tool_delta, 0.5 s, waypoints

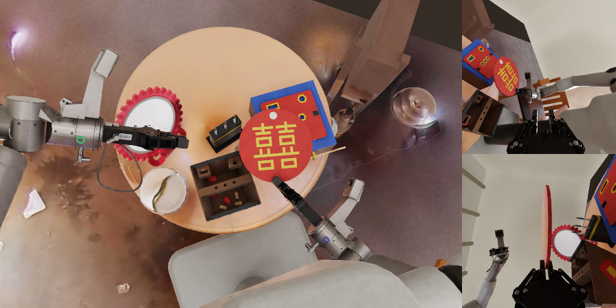R 105 951 167, -71 -19 68, -6 98 21, 5. L -91 737 202, 95 30 -4, 25 -86 -44, 22. Camera 1176, 0 97 24, 100 0 0

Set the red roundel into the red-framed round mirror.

R430413518524465492495 L499498500501500500501
